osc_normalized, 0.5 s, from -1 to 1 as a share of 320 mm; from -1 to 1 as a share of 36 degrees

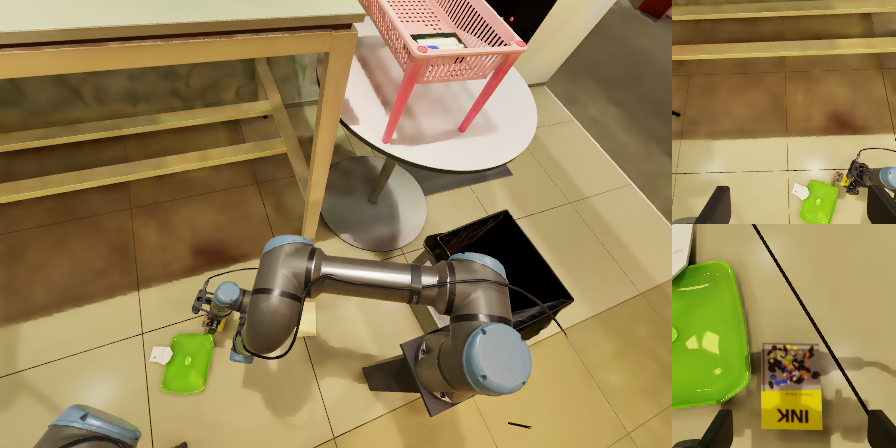R 415 158 100, 5 29 -96, 87 -49 -10, 87. L 371 439 1053, 48 0 -88, -2 -100 -1, 88. Camera 86 -14 1394, 40 -29 -87, -34 -93 15

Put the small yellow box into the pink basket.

[0.002, 0.009, -0.037, 0.000, 0.000, 0.000, -1.00, 0.000, 0.000, 0.000, 0.000, 0.000, 0.000, -1.00]
